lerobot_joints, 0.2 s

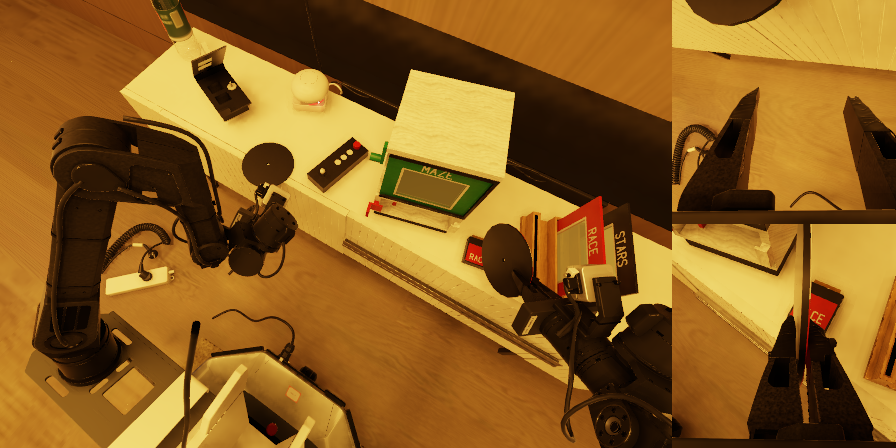R joints 1 89 -49 -27 33 -19, 434 -224 426, 61 57 -55, 63 -77 -9, 4. L joints -34 108 -29 -45 57 -13, 332 251 287, 59 43 -68, 19 -90 -40, 50. Camera 183 -33 919, 32 21 -92, 54 -84 0
{"right_j1.pos": 1.0, "right_j2.pos": 89.5, "right_j3.pos": -49.1, "right_j4.pos": -27.3, "right_j5.pos": 33.4, "right_j6.pos": -18.9, "right_grip.pos": 4, "left_j1.pos": -34.5, "left_j2.pos": 108.0, "left_j3.pos": -28.8, "left_j4.pos": -45.1, "left_j5.pos": 57.0, "left_j6.pos": -12.6, "left_grip.pos": 49}

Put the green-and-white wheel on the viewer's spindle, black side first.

{"right_j1.pos": -0.3, "right_j2.pos": 88.8, "right_j3.pos": -54.5, "right_j4.pos": -21.8, "right_j5.pos": 28.9, "right_j6.pos": -16.9, "right_grip.pos": 0, "left_j1.pos": -34.1, "left_j2.pos": 109.8, "left_j3.pos": -29.3, "left_j4.pos": -47.3, "left_j5.pos": 59.6, "left_j6.pos": -5.9, "left_grip.pos": 50}
